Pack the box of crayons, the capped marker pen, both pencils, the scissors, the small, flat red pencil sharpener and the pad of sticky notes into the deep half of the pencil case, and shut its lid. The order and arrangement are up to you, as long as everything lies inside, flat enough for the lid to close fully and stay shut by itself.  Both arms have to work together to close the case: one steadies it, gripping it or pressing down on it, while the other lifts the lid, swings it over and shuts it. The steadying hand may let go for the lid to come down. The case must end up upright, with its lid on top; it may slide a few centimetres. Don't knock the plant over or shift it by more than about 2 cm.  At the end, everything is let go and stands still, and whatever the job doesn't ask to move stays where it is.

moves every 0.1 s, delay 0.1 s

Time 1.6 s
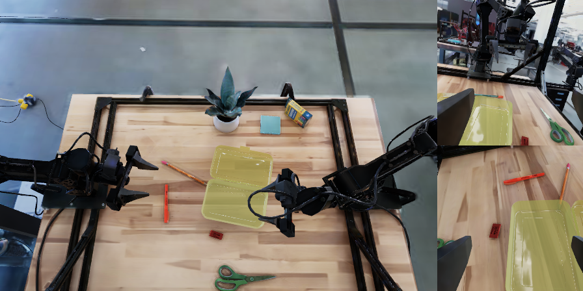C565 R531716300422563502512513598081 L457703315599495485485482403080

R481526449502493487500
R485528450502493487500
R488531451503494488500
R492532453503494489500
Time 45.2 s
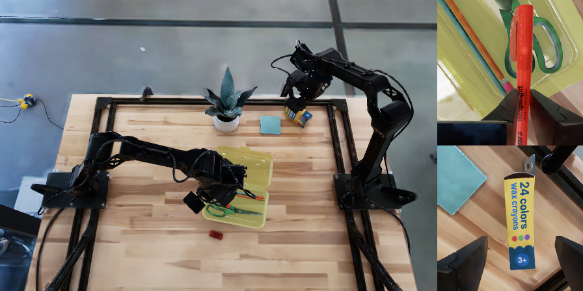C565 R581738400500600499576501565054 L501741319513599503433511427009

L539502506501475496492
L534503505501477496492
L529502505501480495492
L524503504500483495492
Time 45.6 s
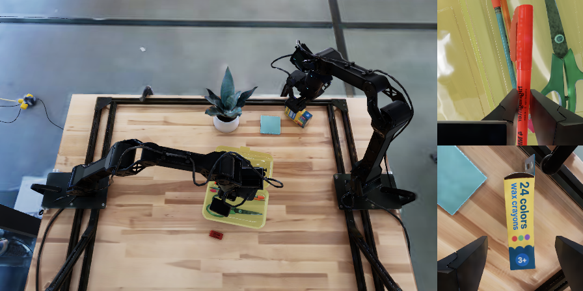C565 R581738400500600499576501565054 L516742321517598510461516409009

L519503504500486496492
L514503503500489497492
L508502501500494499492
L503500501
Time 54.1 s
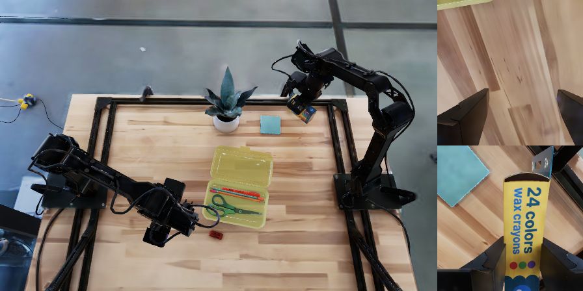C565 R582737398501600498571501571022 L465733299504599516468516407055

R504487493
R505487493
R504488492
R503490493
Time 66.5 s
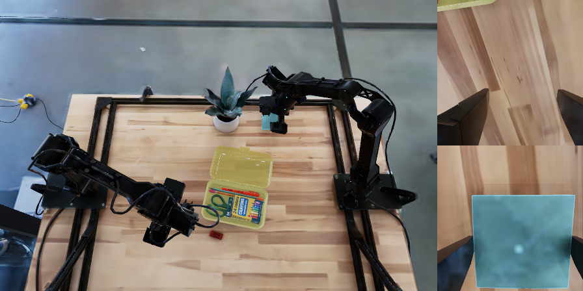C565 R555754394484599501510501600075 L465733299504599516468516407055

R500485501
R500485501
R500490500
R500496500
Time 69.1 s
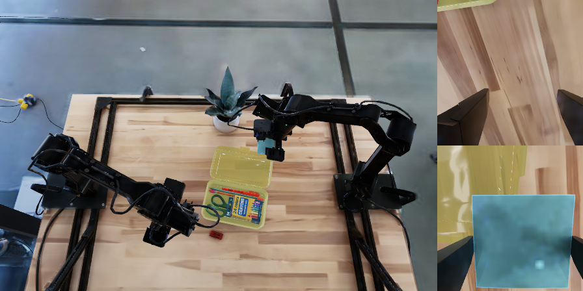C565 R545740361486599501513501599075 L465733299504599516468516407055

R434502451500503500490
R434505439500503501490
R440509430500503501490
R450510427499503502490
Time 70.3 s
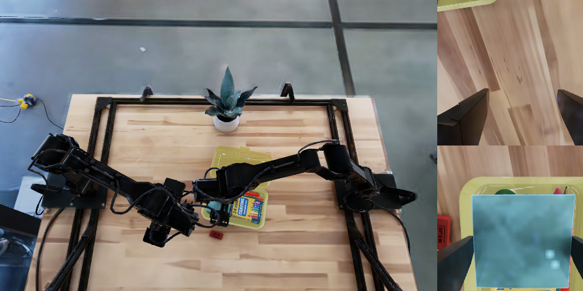C565 R505747313484599502520501598075 L465733299504599516468516407055

hold
R499506500
R499512500
R499516500500501500490
R499515500
R500515501
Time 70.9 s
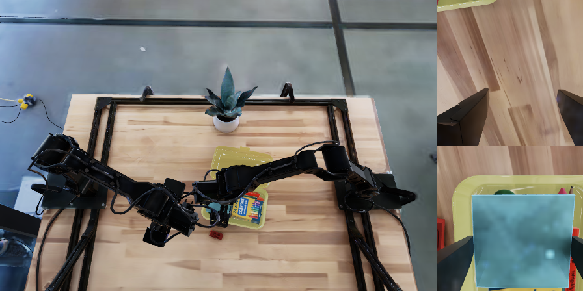C565 R505751313484599502520501598075 L465733299504599516468516407055

R500515500
R500516500
R500510500
R500504500500501500514
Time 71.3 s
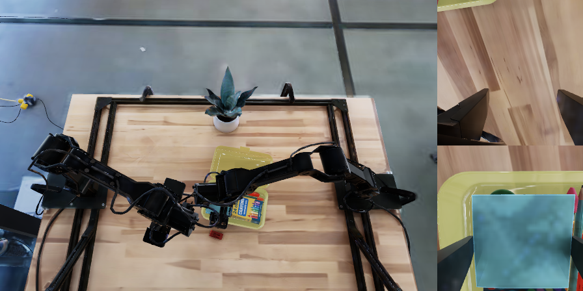C565 R505757313484599503520501598075 L465733299504599516468516407055

R500501500500500500505
hold
hold
hold
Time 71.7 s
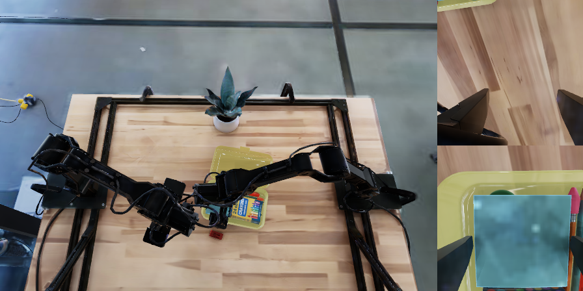C565 R505757313484599503521501598078 L465733299504599516468516407055

hold
R501494500
R501488500
R500485500
R500484500
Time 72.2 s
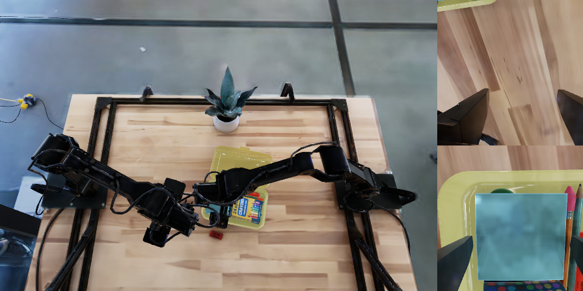C565 R505755313484599503521501598078 L465733299504599516468516407055

R500485500
R500484500
R500484500
R500486500
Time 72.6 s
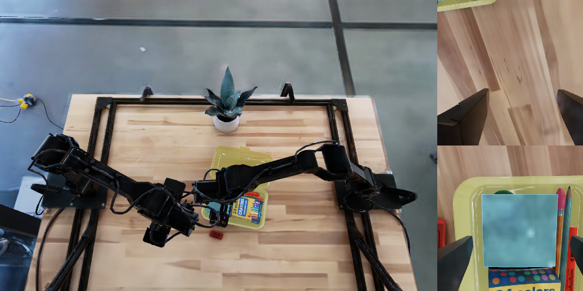C565 R505749313484599503521501598078 L465733299504599516468516407055

R500485500500500500460
R501485500500500500460
R500488500500500500460
R500494500500500500471
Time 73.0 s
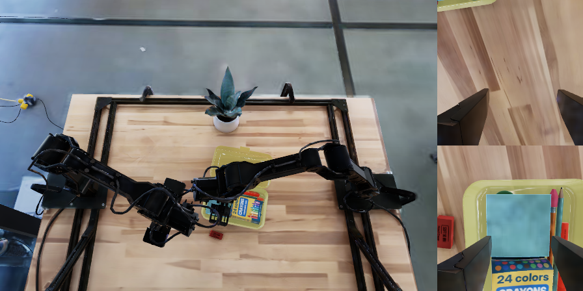C565 R505744313484599503521501598041 L465733299504599516468516407055

R500498501500501500483
R500500500500500500493
hold
hold
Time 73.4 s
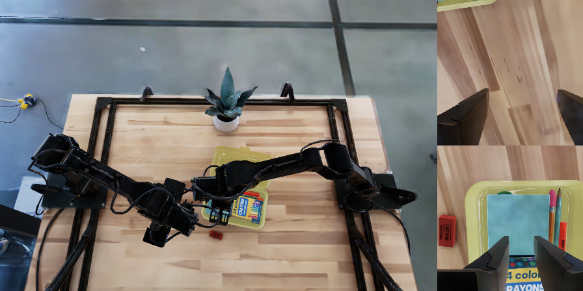C565 R505743313484599503521501598019 L465733299504599516468516407055

hold
R500501499
R499502497501500502500
R498503494502499505500
R499505490503498507500
R499506488504498509500
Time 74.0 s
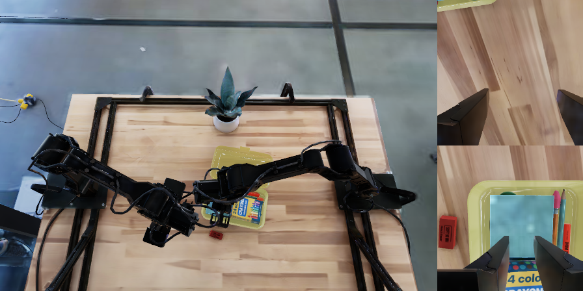C565 R505744311480598505519499598019 L465733299504599516468516407055

R500508485505498510500
R501507484505498512500
R504506482504498513500
R507506482504497514500
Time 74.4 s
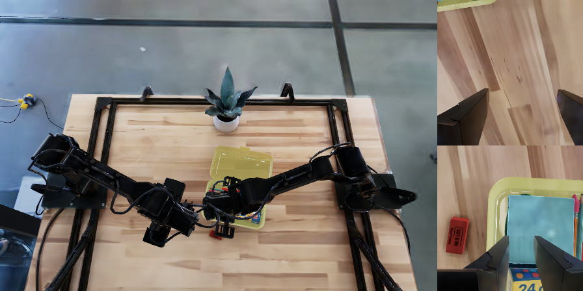C565 R505748304464593510516495599019 L465733299504599516468516407055

R510506482504498515500
R514505482504498516500
R517502484503499516500
R520501486501499516500
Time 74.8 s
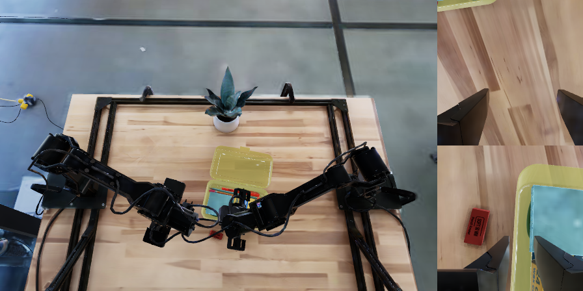C565 R509750298447584513514493599019 L465733299504599516468516407055

R522500489500499516500
R523498491500499515500
R523496493499500514500
R523496496499500513500
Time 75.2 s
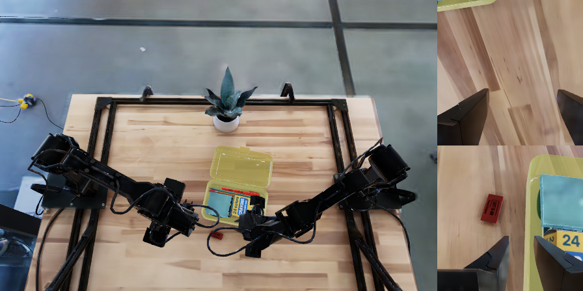C565 R518749294431571513513495599019 L465733299504599516468516407055

R523496497498500512500
R520496499498500510500
R517497501498500507500
R512496501498500506500
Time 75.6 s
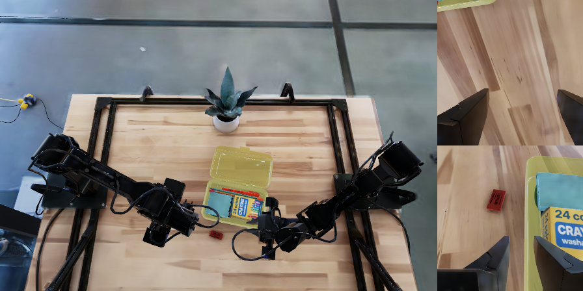C565 R526748293421560511513499599019 L465733299504599516468516407055

R507497500499500504500
R502498500
hold
hold
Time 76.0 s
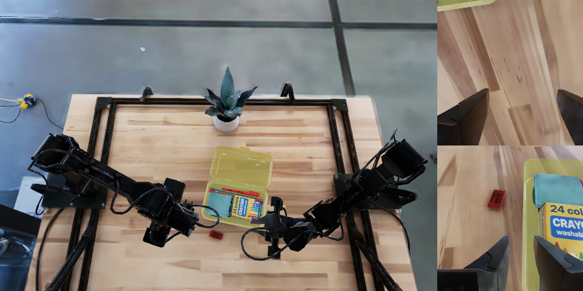C565 R529747293418556511513500599019 L465733299504599516468516407055

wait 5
L504500499
L512500496
L523500492
L533502487
L541505485
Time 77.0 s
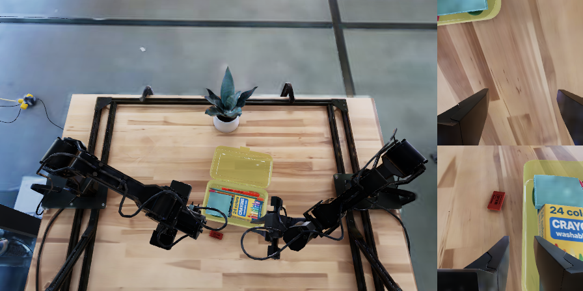C565 R529747293418556511513501599019 L472733297504599516469516406055

L545509485
L545512485
L542515486
L538517488
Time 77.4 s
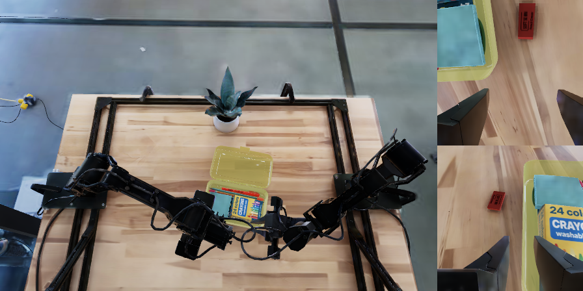C565 R529747293418556511513501599019 L489738291504599515469516406055

L531517491500500499500
L523514493
L513509496
L506503498
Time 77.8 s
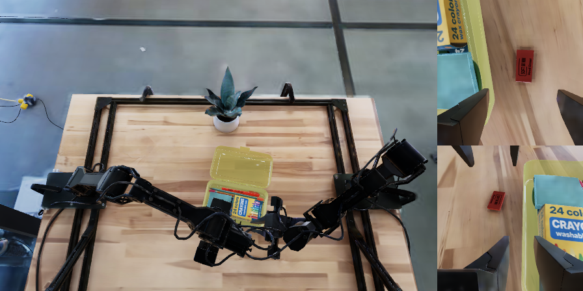C565 R529747293418556511513501599019 L500745287504599515469516406055

hold
hold
hold
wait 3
L500509501500500500487
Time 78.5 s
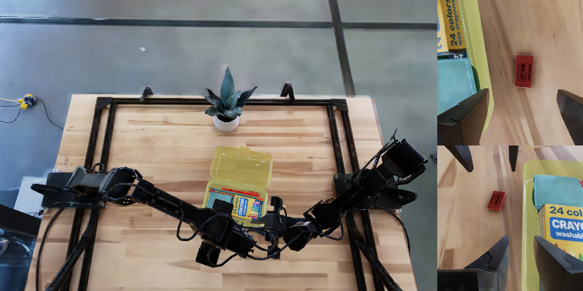C565 R529747293418556511513501599019 L501745287504599516469516406055

L500518501500500500487
L499525501500501500481
L499528501500501501488
L500526501501500501493
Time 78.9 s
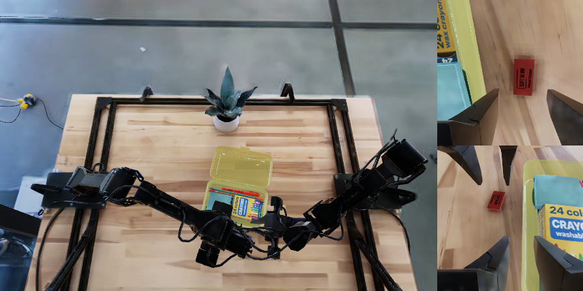C565 R529747293418556511513501599019 L500752288504599516468516407036

L500521499
L500512500500500500469
L500504500500500500469
L501500500500500499482
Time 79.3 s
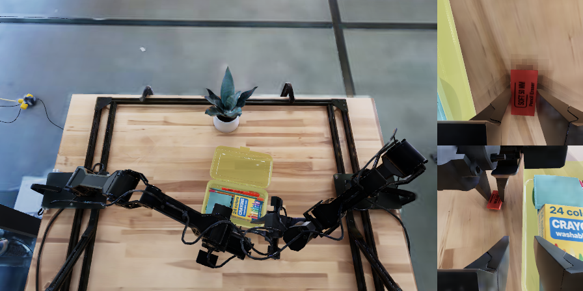C565 R529747293418556511513501599019 L500759288504599516468517407020

L501499500500500499482
L499500500499500500482
L499485500
L499470500
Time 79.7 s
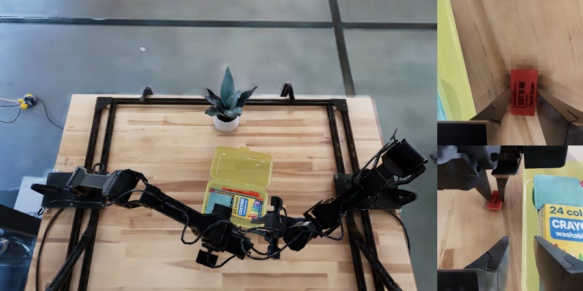C565 R529747293418556511513501599019 L501758288505599516468517407020

L500464500
L499467500
L500482500
L500493499
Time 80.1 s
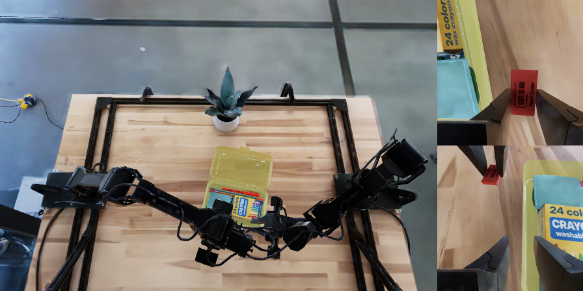C565 R529747293418556511513501599019 L500746288504599516468516407020

hold
hold
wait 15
L503500517501498500490
L507499555501493500490
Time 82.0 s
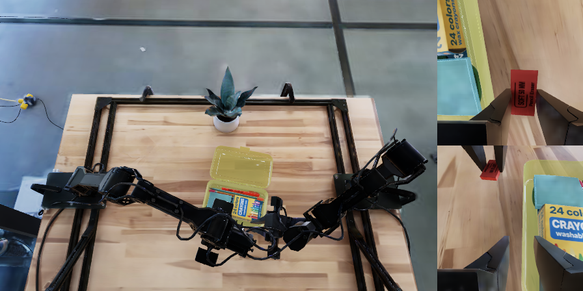C565 R529747293418556511513501599019 L501745288504599516468516407020

L506498585500490500490
L501497575500491500490
L499499535500496500490
L499500506
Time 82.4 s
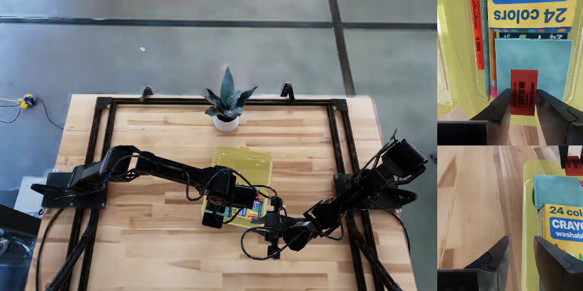C565 R529747293418556511513501599019 L502744315502599516478517404020

L500500499
hold
hold
hold
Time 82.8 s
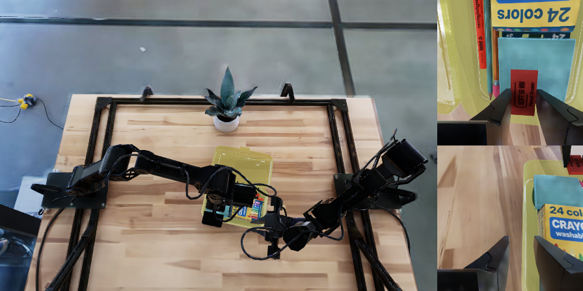C565 R529747293418556511513501599019 L502744315502599516478516404020

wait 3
L502508496
L505516492500499500490
L503520494
L501519499
